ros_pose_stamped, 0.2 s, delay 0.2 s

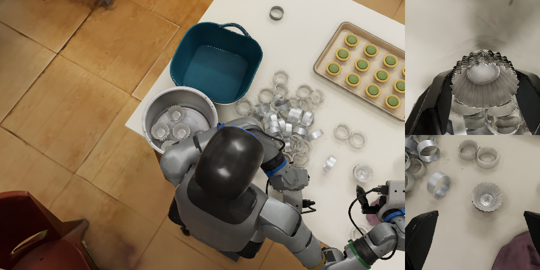R 220 -343 119, 67 41 -62, 47 -88 -7, 82. L 140 -127 39, 10 7 -99, -52 85 1, 52. Camera -187 -41 1183, 29 15 -94, 47 -88 0
right_pose: {position: {x: 0.2197, y: -0.3429, z: 0.1185}, orientation: {x: -0.876, y: -0.205, z: -0.415, w: 0.136}}
right_gripper: {position: 0.0818}
left_pose: {position: {x: 0.1399, y: -0.1272, z: 0.0388}, orientation: {x: -0.270, y: 0.961, z: 0.020, w: 0.059}}
left_gripper: {position: 0.0517}

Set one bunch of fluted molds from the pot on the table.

left_pose: {position: {x: 0.1397, y: -0.1275, z: 0.0300}, orientation: {x: -0.317, y: 0.946, z: 0.024, w: 0.059}}
left_gripper: {position: 0.0118}
